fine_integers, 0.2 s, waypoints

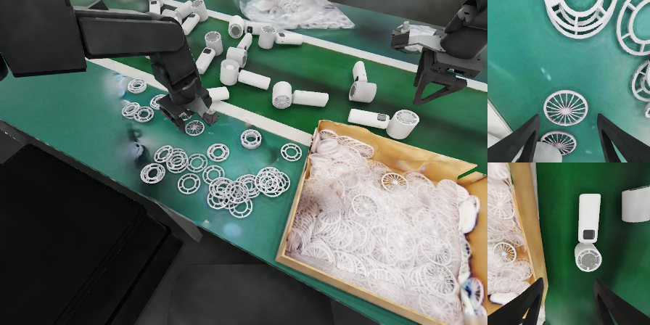R 564 -336 159, 0 -1 -100, 92 -39 0, 54. L 595 160 27, 0 0 -100, -73 69 0, 61. Base. Camera 217 26 467, 50 0 -86, 0 -100 0
56381,-33587,15900,26197,17278,-91,5425,59451,16038,2703,12435,-28846,33,6123,0,0,0

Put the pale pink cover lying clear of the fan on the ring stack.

56402,-33575,15899,26176,17294,-108,5484,59746,15533,2704,12422,-28906,83,6316,-6,-1,7
